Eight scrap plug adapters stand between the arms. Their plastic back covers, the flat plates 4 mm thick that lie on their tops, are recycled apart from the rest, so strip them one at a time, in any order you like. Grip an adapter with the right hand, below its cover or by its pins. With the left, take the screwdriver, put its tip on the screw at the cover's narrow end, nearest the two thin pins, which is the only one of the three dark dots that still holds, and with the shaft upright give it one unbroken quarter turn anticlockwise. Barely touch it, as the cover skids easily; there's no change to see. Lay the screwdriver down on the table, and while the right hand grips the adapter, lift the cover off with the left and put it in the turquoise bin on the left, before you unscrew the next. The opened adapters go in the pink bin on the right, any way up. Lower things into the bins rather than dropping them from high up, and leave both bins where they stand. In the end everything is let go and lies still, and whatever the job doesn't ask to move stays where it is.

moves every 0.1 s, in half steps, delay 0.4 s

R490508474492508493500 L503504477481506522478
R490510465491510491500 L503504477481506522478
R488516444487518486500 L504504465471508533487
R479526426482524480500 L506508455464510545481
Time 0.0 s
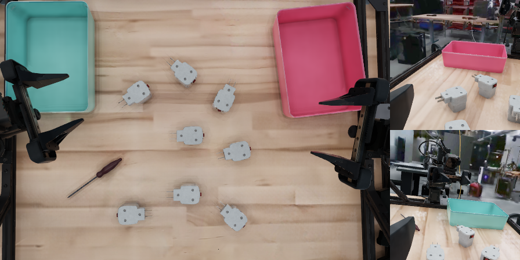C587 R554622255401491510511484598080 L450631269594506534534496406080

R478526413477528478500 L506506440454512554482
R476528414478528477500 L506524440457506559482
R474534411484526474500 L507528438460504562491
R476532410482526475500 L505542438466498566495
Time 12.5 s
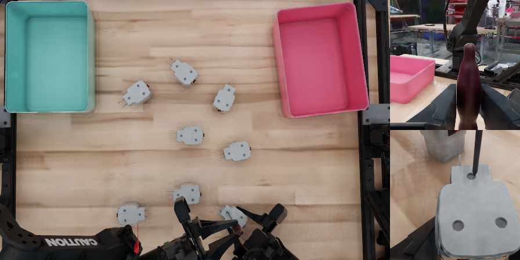C587 R526674206436557552564502576042 L524636210591500542542499409017

L447456520493516523500
L411486532490528540500
L388506538489536553500
L376516541485536559500
L379520542486534561500
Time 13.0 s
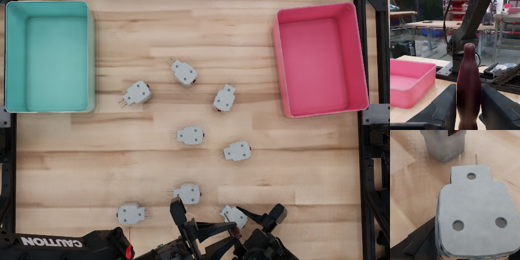C587 R526674206436557552564502576042 L521629212592506539539501408017

L384536540491528561500
L390550537493524562500
L396568537496518568500
L401578534498514569500
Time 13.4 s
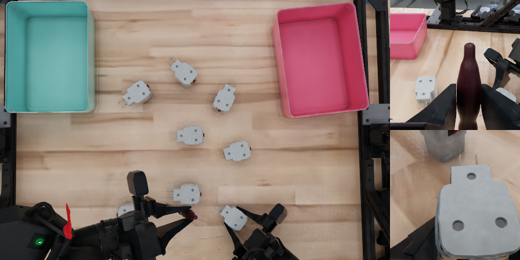C587 R526674206436557552564502576042 L498630220589544516517502401017

L405582532501510570500
L405584532501510570500
L407584532500510568500
L411584532500510564500
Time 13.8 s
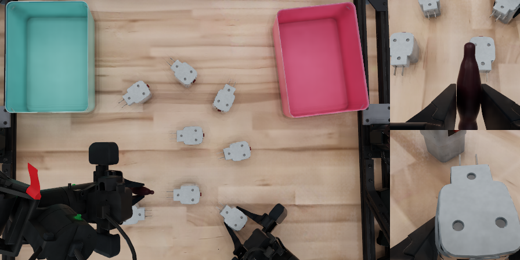C587 R526674206436557552564502576042 L476641228560580501502501400017

L441582520500508544500
L470580511500504524500
L492570502501502506500
L500558500
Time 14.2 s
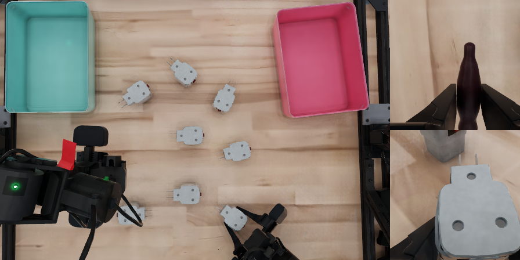C587 R526674206436557552564502576042 L454660235510599499494500400017

L504538500
L504526500
L504510500
hold
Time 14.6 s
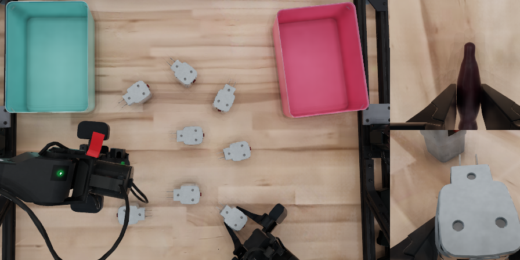C587 R526674206436557552564502576042 L450673237500600499492499400017

hold
hold
hold
L502500499500500500518
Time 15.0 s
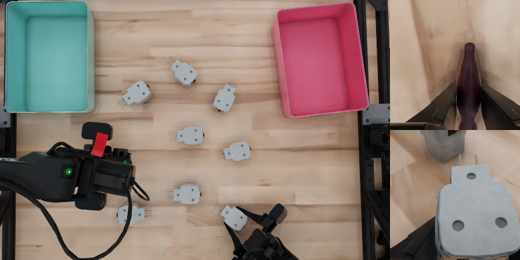C587 R526674206436557552564502576042 L450678236500600499492499400017

L502498499500500500518
L500500500500500500513
hold
hold
hold
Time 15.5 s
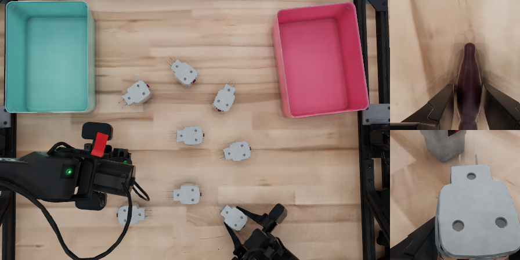C587 R526674206436557552564502576042 L450678236500600499492499400032

hold
L500462500
L500424500
L504408498499502498500
L507414497
L545432484494510487505
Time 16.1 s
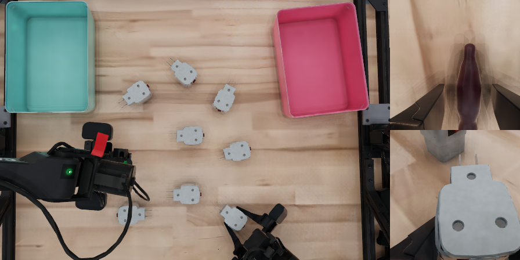C587 R526674206436557552564502576042 L450677236501600499492499400033

L575450472493516479505
L603466462490522469507
L617474458490524467505
L624476454487526466508
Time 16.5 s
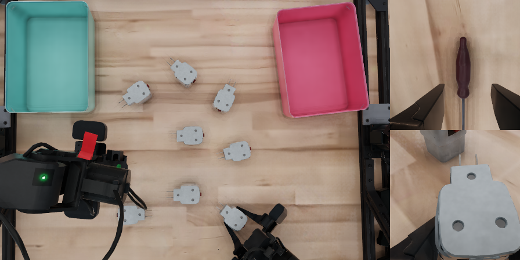C587 R526674206436557552564502576042 L453659236503600498490499400035

L624476454489528466505
L622476455489528466508
L621476456489526466505
L620474454489526466508
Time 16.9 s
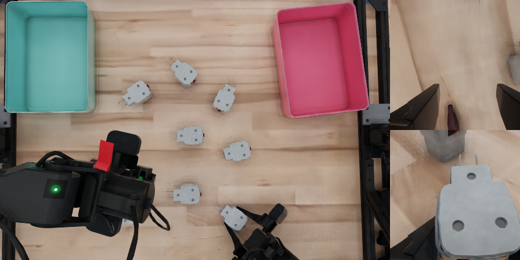C587 R526674206436557552564502576042 L476653227524596488473495404043

L621474456489526466505
L605486461489524472506
L591502463492520477500
L565522470495512485500
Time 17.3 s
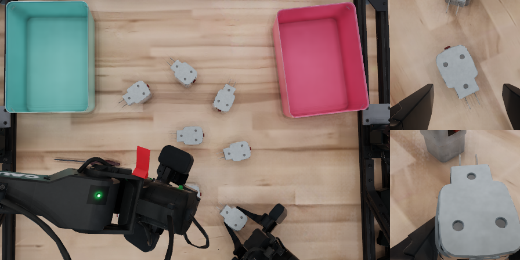C587 R526674206436557552564502576042 L498650219540588476456496410051

L547538478498506490500
L531552481
L527556481
L515534489
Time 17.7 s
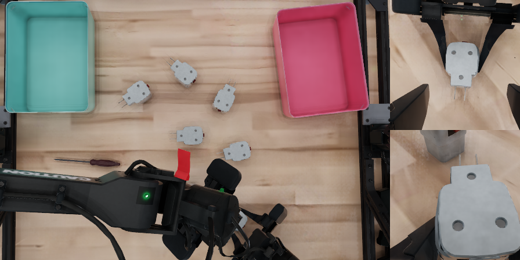C587 R526674206436557552564502576042 L518649212551578464443499418057

L504514498
hold
hold
hold
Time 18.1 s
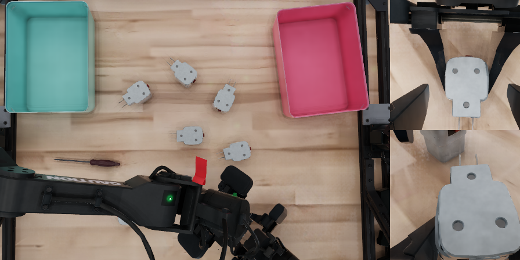C587 R526674206436557552564502576042 L524659208552576462441500419057

L506514495
L513528490501504502500
L515530489
L513524490
L511518491
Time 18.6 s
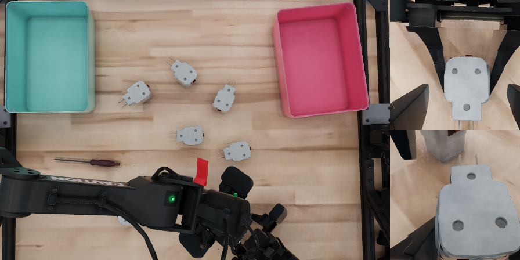C587 R526674206436557552564502576042 L525660208552576462441500419057

L510518493
L506510495500500500494
L502504499500500500494
L500502500500500500488
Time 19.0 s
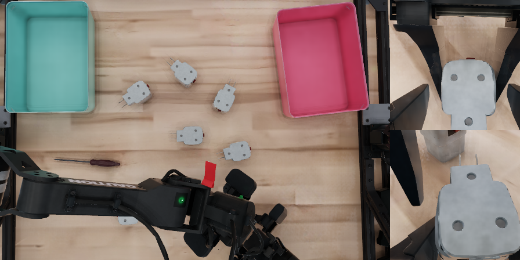C587 R526674206436557552564502576042 L527665206551577461440500420057

L500502500500500500488
L500500500500500500488
L500502500500500500488
L500500500500500500488
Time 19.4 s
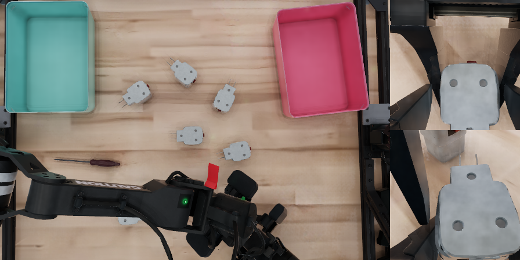C587 R526674206436557552564502576042 L528667205551577461440500420049

L500500500500500500488
L500502500500500500494
L498502501500500500494
L500500500500500500494
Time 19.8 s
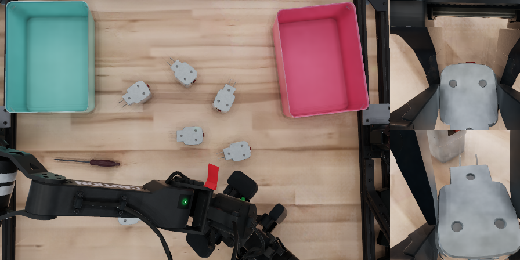C587 R526674206436557552564502576042 L528667205551577461440500420041

L500500500500500500504
hold
hold
hold
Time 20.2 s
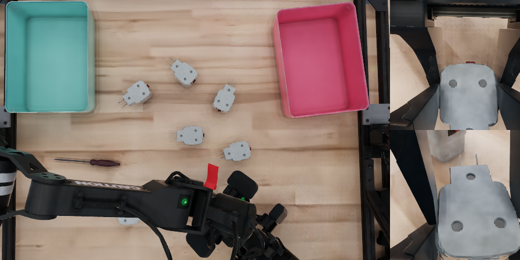C587 R526674206436557552564502576042 L528667205551576461440500420041

L500490500
L498480501
L496464502
L494452505
L473440523
L453430537
L432454564501492506500
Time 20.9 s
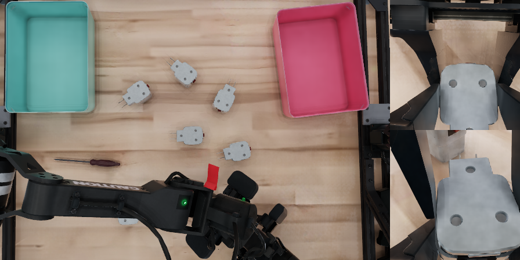C587 R526674206436557552564502576042 L528663205551577461440500420041

L420478580502486508500
R507476492 L410500596503480512500
R518452485 L408504601503478512500
R526432479 L409504603503478512500
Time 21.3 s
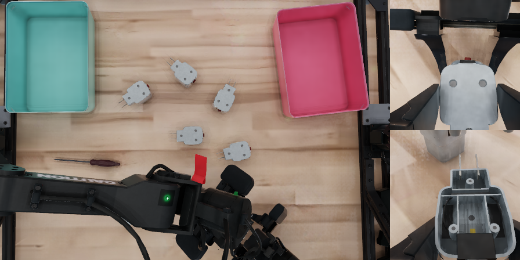C587 R526674206436557552564502576042 L520651212551577462441499419041

R528428479 L406504602503478512500
R538416476502498499500 L405504600503478512500
R545410479 L407504604502478510500
R543428513498492496500 L406504602503478512500
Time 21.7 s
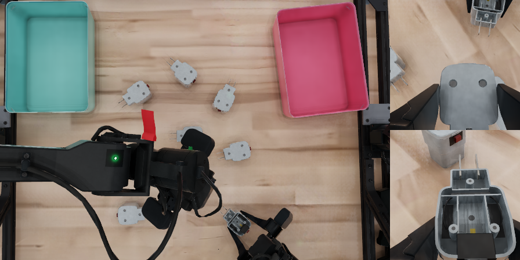C587 R528668204437557552564502576042 L504650229550581470452497412041

R540452545495486494500 L406502602503478512500
R534482590498478490500 L405502600505478511500
R533496615498476490500 L406502602505478511500
R534504627499474487500 L404504603503478512500
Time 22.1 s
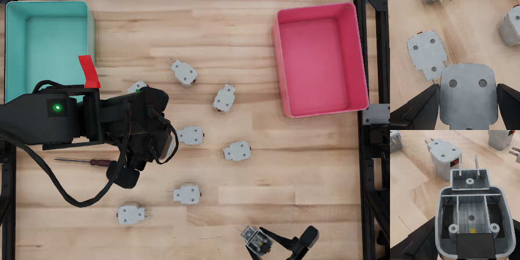C587 R536652200436557551563502577042 L485651250548585479467496406041

R535502625497474488500 L404502603503480512500
R535500625499472487500 L405502600503480512500
R533500626499472489500 L403500601503478512500
R534500627499472489500 L404500603505478511500
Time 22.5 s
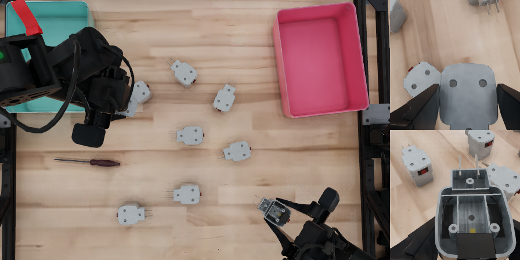C587 R543648219433563541552499586042 L466650271543589489482496402041

R535500629499472489500 L406500602505478511500
R535500629501472488500 L417512588504480509500
R536500627501470488500 L429524576503484507500
R538500628500470487500 L456552549501492506500
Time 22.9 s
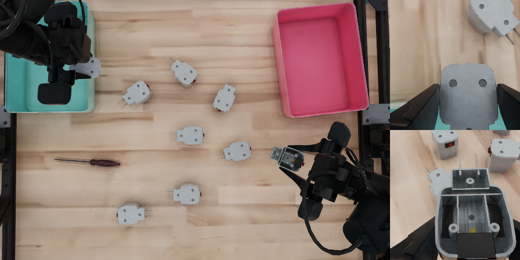C587 R550647245433569527535497593042 L446651291537593496498497400041

R536498627500472487500 L478572528502496504500
R537500628500472487500 L493580510
R538502628498472486500 L498578505
R537502624499474487500 L501562502
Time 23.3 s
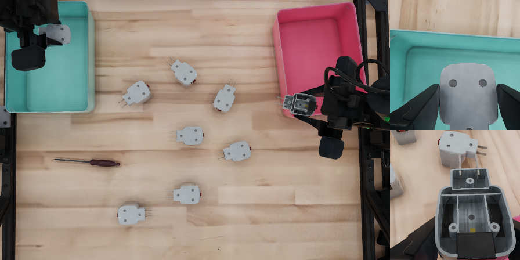C587 R558648271436575515517495598042 L431654307532595503510499400041

R534506618499474487500 L502546499
R522534582498482492500 L501522502
R511560548500490496500 L500506500
R503572516
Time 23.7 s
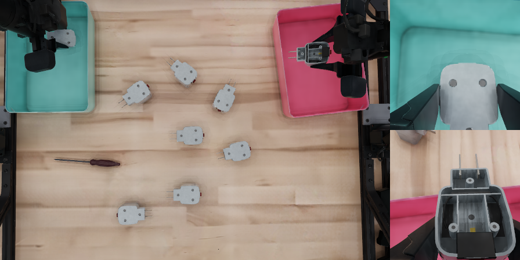C587 R565648297442581502497496600042 L429669309531595503511500401041

R501566506
R500554500
R500540500
R500520500
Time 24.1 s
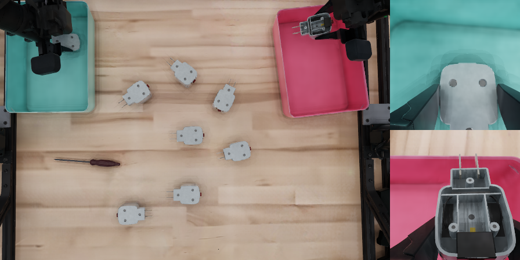C587 R569656311446584495487498599042 L429674309531595503511500401041

R500508500
hold
hold
hold
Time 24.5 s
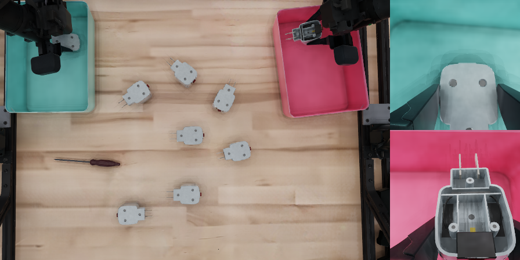C587 R569666311447584495487498599042 L429674309531595503511500401042

R501498502500500500514 L500502500500500500514
R501500502500500500509 L501500502500500500511
R500500500500500500505 L500500500500500500507
hold
hold
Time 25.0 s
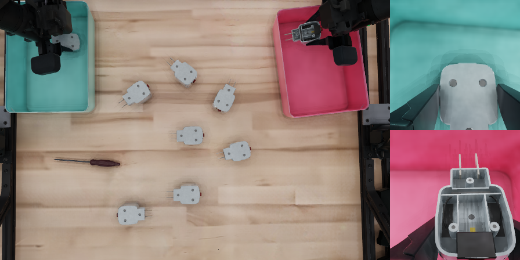C587 R569666312447584495487498599043 L429674309531595503511500401043

hold
R500464500 L499456498
R501428497 L499412498
R498412492 L501394493
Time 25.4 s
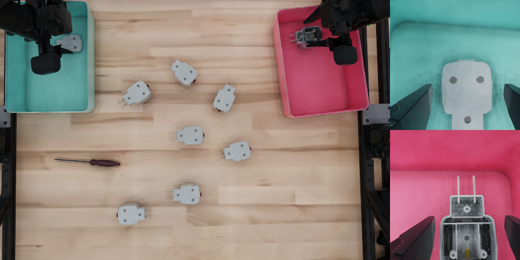C587 R569666312447584495486498599051 L429674309531595503511500401052

R498418486498500501500 L503400488
R484440455498498510500 L517434450498502505500
R472462425496496515500 L527466411498506510500
R460482397495496518508 L536494380498508514494
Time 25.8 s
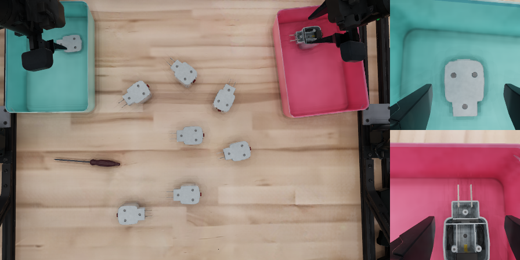C587 R569657311447584495486498599051 L429663309531595503511500401052

R455488387496496520508 L536504371499508516494
R454492380495496522510 L538508366499508516492
R454492380496496524506 L540506365499508516495
R454492380495496522508 L540504365498510514494
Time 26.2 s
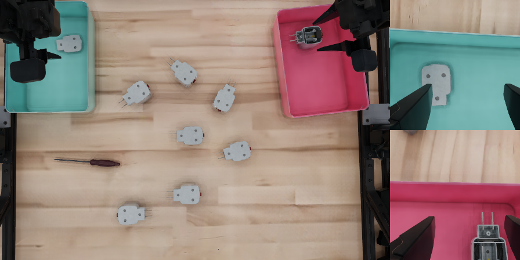C587 R564646298440580492484498599053 L434651294525597502506500400050

R454490380495496522506 L538504366498510514500
R456492384494496520508 L538504366499508516494
R456494388494498520505 L537504364499508516500
R462510412494498516505 L531516389500506513500
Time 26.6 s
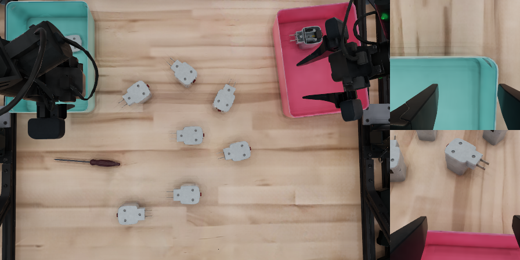C587 R555645274429569488481498598064 L442652267513599500500500400042

R467524434497498512500 L525528416498506510500
R474544463499500507500 L513548457498504505500
R479558479 L507560481
R481566493 L502540499
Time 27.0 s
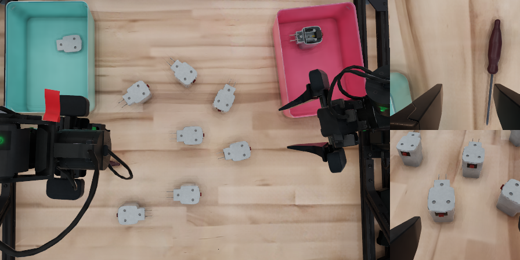C587 R546644252421558484480500598072 L448654242502600499494499400036

R482568495 L500514500
R491540500
R497512499
hold
